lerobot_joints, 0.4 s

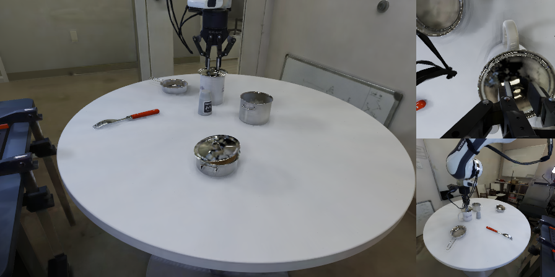R joints 30 50 -22 -81 20 127 113, 706 166 120, 0 0 -100, 94 -34 -1, 25. Camera 314 -594 361, 39 77 -51, 90 -43 3
{"j1.pos": 30.2, "j2.pos": 50.2, "j3.pos": -22.3, "j4.pos": -80.9, "j5.pos": 20.0, "j6.pos": 126.8, "j7.pos": 113.1, "grip.pos": 28}

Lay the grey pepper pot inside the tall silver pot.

{"j1.pos": 30.6, "j2.pos": 47.5, "j3.pos": -22.7, "j4.pos": -82.8, "j5.pos": 19.9, "j6.pos": 125.7, "j7.pos": 112.9, "grip.pos": 48}
